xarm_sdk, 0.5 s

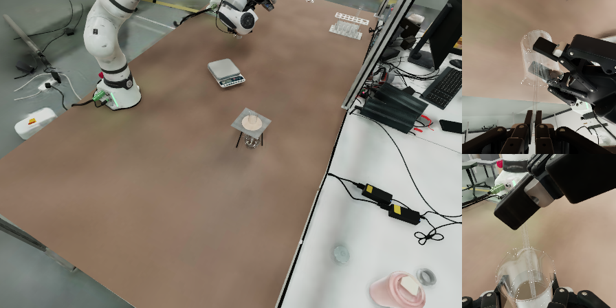R 259 179 99, -43 69 -59, 85 52 0, 53. L 248 195 193, -52 -63 -57, 68 -71 17, 6. Camera 854 -1153 880, -23 54 -81, 89 46 6
right.set_servo_cartesian([259.5, 178.9, 99.4, -179.5, -54.1, 121.1])
right.set_gripper_position(518)
left.set_servo_cartesian([247.6, 194.7, 192.6, 163.6, 53.6, 30.3])
left.set_gripper_position(62)

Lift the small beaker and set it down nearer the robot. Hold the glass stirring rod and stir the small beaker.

right.set_servo_cartesian([259.6, 179.0, 99.5, -179.7, -54.1, 121.2])
right.set_gripper_position(126)
left.set_servo_cartesian([255.4, 191.6, 187.8, 163.3, 50.4, 30.4])
left.set_gripper_position(0)
